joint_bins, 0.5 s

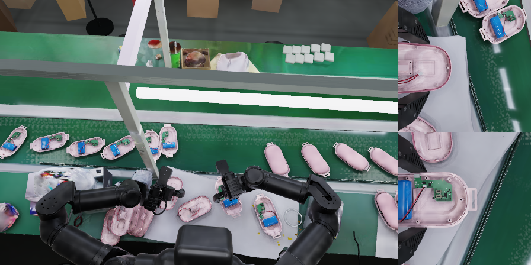R joints -82 -48 96 -115 -155 40 -73, 331 -122 41, 0 0 -100, 39 -92 0, 98. L joints 81 110 62 -139 125 22 58, 358 150 52, 39 -13 -91, -31 -95 0, 88. Camera 42 6 1247, 47 3 -88, 7 -100 1

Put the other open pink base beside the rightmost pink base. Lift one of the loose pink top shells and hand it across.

137 92 140 78 147 101 129 191 128 128 128 128 128 128 128 166
